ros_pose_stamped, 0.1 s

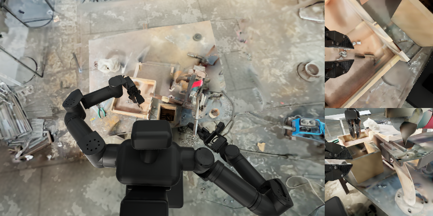R 225 -236 191, 54 58 -61, -40 -46 -79, 11. L 414 158 106, -9 -8 -99, -65 76 0, 26. Camera 1 -44 1254, 30 1 -95, 6 -100 1
right_pose: {position: {x: 0.2245, y: -0.2359, z: 0.1911}, orientation: {x: -0.838, y: 0.320, z: -0.168, w: 0.408}}
right_gripper: {position: 0.0115}
left_pose: {position: {x: 0.4137, y: 0.1584, z: 0.1060}, orientation: {x: 0.346, y: -0.936, z: 0.023, w: 0.057}}
left_gripper: {position: 0.0258}

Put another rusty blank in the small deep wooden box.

right_pose: {position: {x: 0.2337, y: -0.2657, z: 0.1858}, orientation: {x: -0.856, y: 0.325, z: -0.155, w: 0.369}}
right_gripper: {position: 0.0000}
left_pose: {position: {x: 0.4131, y: 0.1584, z: 0.0993}, orientation: {x: 0.342, y: -0.938, z: 0.017, w: 0.049}}
left_gripper: {position: 0.0255}
